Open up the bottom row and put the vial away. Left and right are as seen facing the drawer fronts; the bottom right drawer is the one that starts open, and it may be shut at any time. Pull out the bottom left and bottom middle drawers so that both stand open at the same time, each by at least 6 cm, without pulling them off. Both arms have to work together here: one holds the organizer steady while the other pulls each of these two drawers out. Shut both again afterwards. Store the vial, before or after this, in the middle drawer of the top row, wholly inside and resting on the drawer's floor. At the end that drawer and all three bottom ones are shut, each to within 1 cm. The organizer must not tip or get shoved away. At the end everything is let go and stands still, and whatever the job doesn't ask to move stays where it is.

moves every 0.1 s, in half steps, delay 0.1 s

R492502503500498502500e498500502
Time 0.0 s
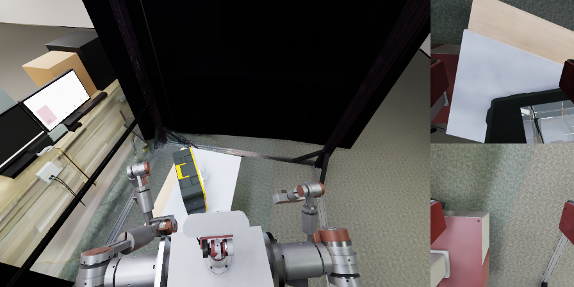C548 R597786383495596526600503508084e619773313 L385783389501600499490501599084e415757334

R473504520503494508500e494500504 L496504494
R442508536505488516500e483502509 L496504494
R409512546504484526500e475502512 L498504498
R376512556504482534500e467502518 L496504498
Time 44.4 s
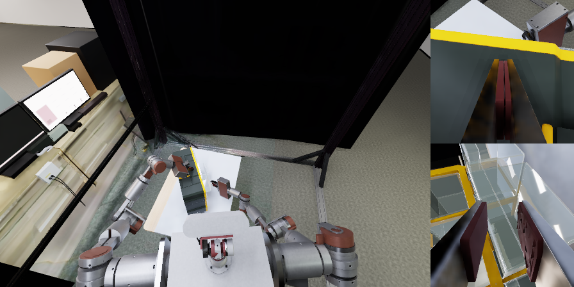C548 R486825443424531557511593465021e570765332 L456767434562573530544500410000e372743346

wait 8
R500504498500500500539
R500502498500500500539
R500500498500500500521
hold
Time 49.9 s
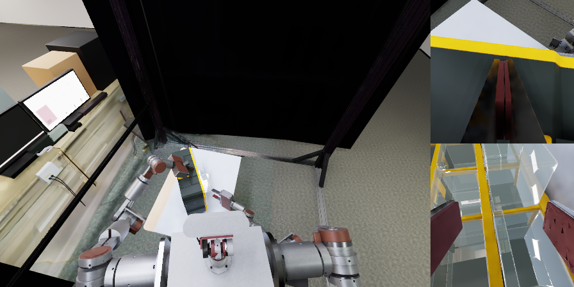C548 R488823418421514560506599484060e579776307 L456767434562573530544500410000e372743346

R494506468510506505500e490504467
R496506474506506502500e492502473
R499504484e497502484
R500502494e498500494
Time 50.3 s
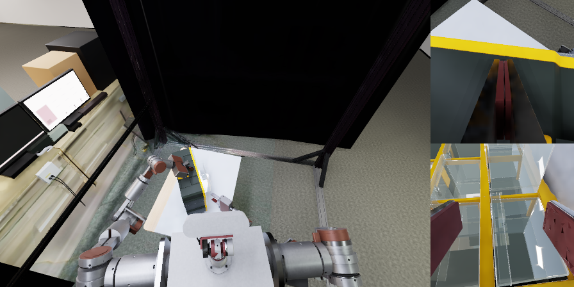C548 R487824413423510563504599490060e577777301 L456767434562573530544500410000e372743346

hold
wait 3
L498502498
L498504498
L498504500
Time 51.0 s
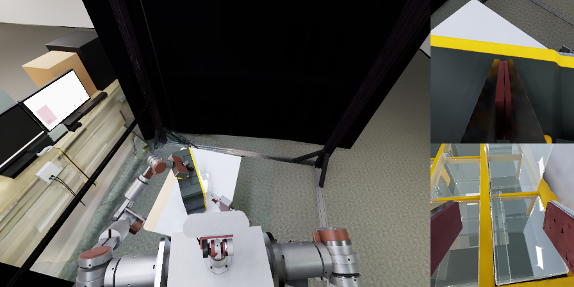C548 R487824413423510563504599490060e577777301 L456767434562573530544499410000e372743346

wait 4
L500502500
L500504500
L498506500
hold
hold
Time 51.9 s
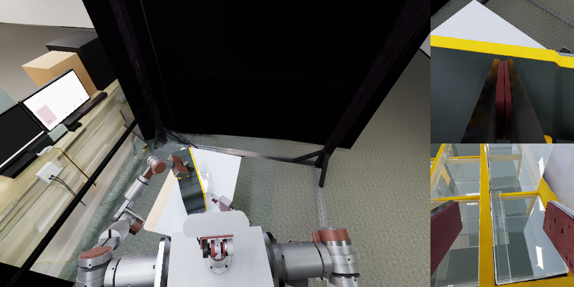C548 R487824413423510563504599490060e577777301 L456767434562572531545499410000e372743345

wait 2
R499500508498500502500e501498510
R504502532490500503500e506496534
R510502561480500505500e512492559
R517500577478500503500e515488573
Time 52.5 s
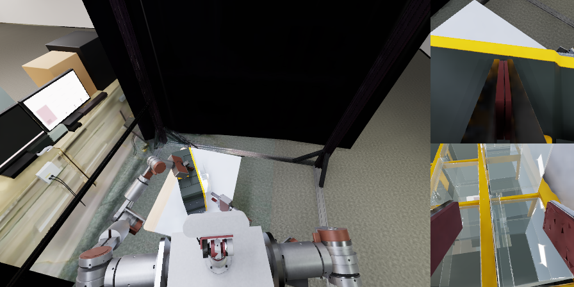C548 R487824419423513562500598480060e578776307 L456767434562572531545499410000e372743345

R521498576482502501500e516486569
R517496553490502501500e511490547
R507496522e503496518
R502498506
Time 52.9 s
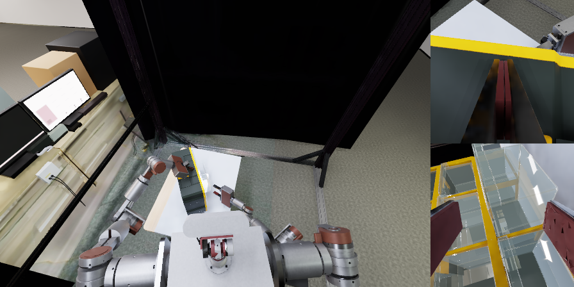C548 R490824430423518561499596472060e580774317 L456767434562572531545499410000e372743345

hold
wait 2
R498500506498500498500e504498506
R495502520494496494500e512492531
R496504538491492487500e518484557
